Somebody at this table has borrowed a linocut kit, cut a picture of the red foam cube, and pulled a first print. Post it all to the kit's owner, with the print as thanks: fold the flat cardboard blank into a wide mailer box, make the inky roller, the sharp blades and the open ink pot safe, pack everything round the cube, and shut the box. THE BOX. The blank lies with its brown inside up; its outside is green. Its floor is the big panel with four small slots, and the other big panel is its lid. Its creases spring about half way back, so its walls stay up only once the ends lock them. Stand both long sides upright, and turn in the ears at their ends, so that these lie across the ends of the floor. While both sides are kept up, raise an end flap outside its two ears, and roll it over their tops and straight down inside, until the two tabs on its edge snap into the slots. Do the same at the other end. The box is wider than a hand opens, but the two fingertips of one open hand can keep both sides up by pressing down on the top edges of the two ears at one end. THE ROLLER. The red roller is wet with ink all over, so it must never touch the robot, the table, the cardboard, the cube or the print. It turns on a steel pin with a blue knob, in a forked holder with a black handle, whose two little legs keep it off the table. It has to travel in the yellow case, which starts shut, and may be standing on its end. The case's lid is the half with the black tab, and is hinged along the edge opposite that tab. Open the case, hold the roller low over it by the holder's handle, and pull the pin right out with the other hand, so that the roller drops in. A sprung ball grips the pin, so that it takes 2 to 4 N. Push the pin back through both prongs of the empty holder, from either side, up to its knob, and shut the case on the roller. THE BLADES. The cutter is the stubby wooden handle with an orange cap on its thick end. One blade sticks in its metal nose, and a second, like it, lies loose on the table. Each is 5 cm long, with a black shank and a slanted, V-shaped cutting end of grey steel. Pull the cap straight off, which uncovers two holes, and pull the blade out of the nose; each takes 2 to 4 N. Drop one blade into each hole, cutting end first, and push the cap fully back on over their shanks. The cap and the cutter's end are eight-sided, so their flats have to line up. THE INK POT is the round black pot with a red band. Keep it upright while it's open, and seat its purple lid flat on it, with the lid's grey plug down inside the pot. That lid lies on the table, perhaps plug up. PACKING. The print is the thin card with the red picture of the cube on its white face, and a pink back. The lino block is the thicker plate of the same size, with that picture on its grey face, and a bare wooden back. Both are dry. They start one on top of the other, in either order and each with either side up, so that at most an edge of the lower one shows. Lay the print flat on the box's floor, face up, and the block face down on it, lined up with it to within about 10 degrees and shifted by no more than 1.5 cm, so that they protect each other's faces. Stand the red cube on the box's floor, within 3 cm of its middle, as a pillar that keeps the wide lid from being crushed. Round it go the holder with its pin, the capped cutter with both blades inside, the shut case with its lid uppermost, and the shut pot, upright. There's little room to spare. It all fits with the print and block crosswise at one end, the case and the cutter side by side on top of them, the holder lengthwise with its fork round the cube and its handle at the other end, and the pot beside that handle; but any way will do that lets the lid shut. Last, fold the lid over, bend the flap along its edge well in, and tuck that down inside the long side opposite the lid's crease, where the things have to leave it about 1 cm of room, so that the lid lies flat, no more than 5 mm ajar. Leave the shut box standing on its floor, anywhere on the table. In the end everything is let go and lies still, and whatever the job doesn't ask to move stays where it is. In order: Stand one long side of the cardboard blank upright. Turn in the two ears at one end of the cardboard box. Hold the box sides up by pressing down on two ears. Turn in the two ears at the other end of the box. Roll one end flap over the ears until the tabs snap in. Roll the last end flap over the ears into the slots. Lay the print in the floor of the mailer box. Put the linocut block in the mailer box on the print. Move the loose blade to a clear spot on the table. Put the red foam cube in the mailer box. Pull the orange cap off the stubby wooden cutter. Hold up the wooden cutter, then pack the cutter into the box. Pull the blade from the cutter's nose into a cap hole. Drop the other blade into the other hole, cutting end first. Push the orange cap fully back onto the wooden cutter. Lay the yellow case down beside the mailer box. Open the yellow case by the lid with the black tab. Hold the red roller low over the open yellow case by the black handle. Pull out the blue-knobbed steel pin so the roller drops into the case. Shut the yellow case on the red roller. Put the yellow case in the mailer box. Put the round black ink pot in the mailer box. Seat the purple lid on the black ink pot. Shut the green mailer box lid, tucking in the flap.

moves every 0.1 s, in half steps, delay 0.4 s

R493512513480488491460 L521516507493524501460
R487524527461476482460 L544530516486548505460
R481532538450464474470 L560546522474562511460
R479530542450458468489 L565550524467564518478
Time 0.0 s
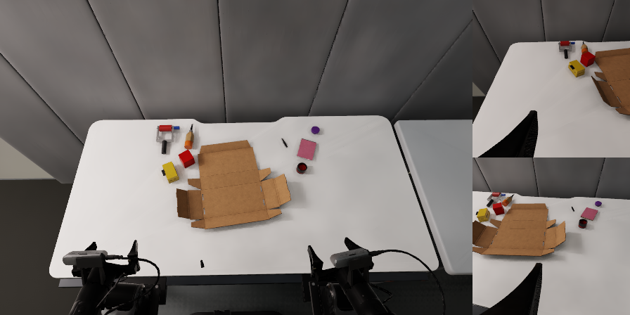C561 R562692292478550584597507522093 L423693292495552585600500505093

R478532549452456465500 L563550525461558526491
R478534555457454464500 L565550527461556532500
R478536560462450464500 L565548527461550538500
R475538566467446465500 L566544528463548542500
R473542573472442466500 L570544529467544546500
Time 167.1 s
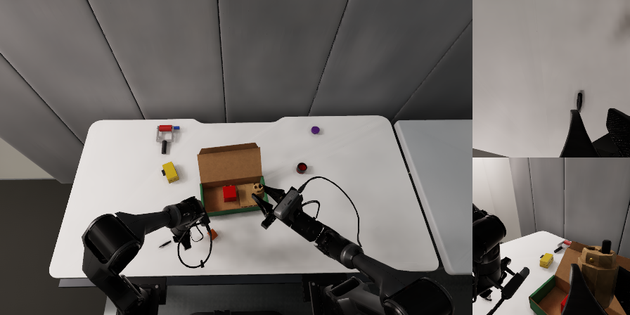C561 R516690330424508564564505576032 L445744307459590486545507411028

L496498504
L496498504
L496500504
L496500504
L497500503
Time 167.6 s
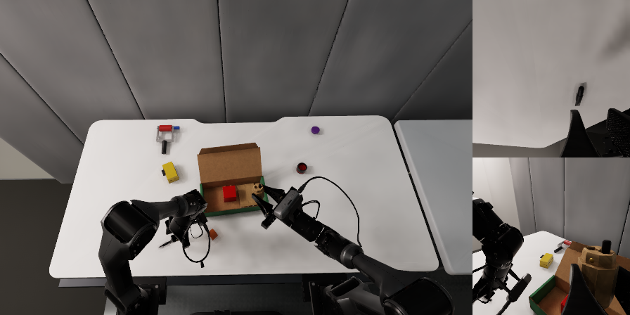C561 R516690330424508564564505576032 L443746305454586477548502412028

hold
hold
L490516496
L483528491500498500500
L480536488
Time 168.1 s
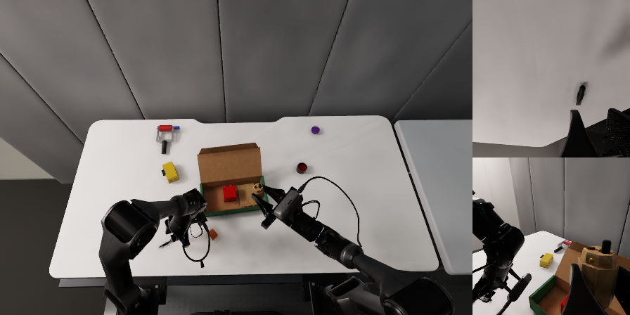C561 R516690330424508564564505576032 L442746306454586477548502412028

L480536488500496500500
L485530490
L487524490
L489522491
L489520491
L490520490
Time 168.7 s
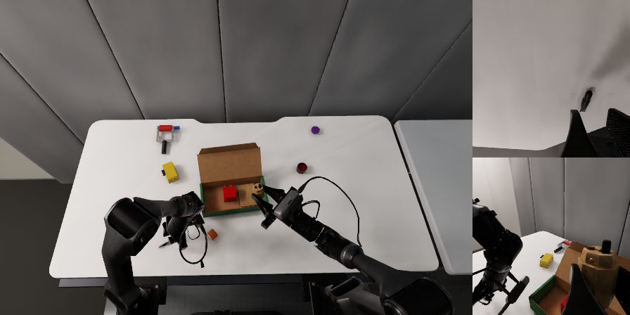C561 R516690330424508564564505576032 L439751304454585475549502413028

L492518491501498499500
L492516491
L494512494
L496508493
L497506494
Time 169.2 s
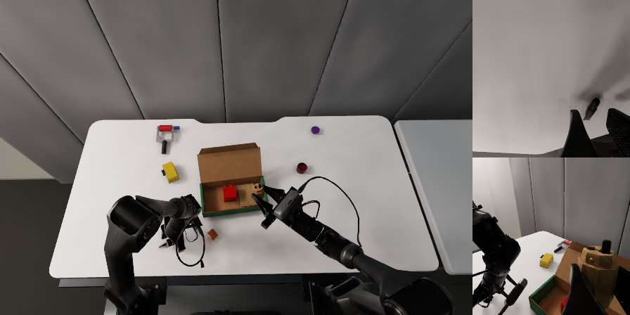C561 R516690330424508564564505576032 L437754303454585476550502413028

L497506494
L497504494
L497504494
L499504496
L501504499
